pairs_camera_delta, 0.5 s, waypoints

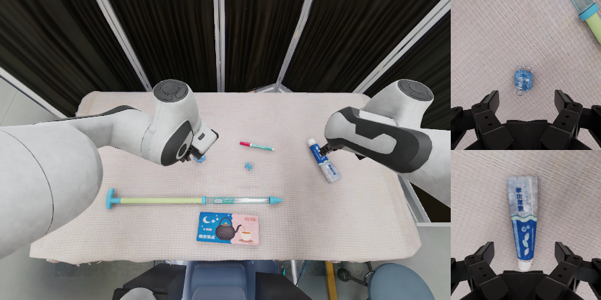R 395 -4 696, 0 37 93, -91 38 -15, 80. L -108 0 683, 0 37 93, -62 73 -29, 73. Camera 749, 0 -37 -93

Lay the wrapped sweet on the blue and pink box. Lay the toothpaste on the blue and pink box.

R: position x=-1 y=+1 z=-2 grip=-1 | L: position x=+2 y=-3 z=+10 rotation rx=+0.0 ry=-0.4 rz=+0.1 grip=+1
